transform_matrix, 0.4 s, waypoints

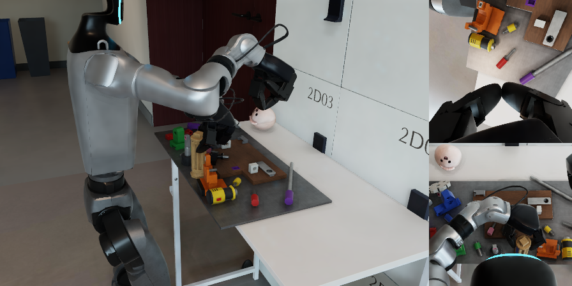R 332 -162 221, -23 -7 -97, 94 26 -24, 0, tips -13 84 121, -12 91 121, -50 44 58. L 219 -27 90, -49 6 -87, -15 -99 1, 34, tips 10 63 124, 12 105 131, 46 41 54. Camera -90 -920 514, 34 85 -40, 93 -37 1
right matrix: -0.270 0.936 -0.227 0.332 0.963 0.261 -0.068 -0.162 -0.004 -0.237 -0.971 0.221; gripper: 0.000; thumb: -0.013 0.084 0.121; index: -0.012 0.091 0.121; middle: -0.050 0.044 0.058
left matrix: 0.857 -0.150 -0.493 0.219 -0.136 -0.989 0.063 -0.027 -0.497 0.013 -0.868 0.090; gripper: 0.034; thumb: 0.010 0.063 0.124; index: 0.012 0.105 0.131; middle: 0.046 0.041 0.054

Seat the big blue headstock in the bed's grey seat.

right matrix: -0.270 0.936 -0.226 0.331 0.963 0.262 -0.068 -0.162 -0.004 -0.236 -0.972 0.221; index: -0.012 0.092 0.121
left matrix: 0.855 -0.143 -0.498 0.217 -0.126 -0.990 0.067 -0.027 -0.502 0.006 -0.865 0.108; gripper: 0.000
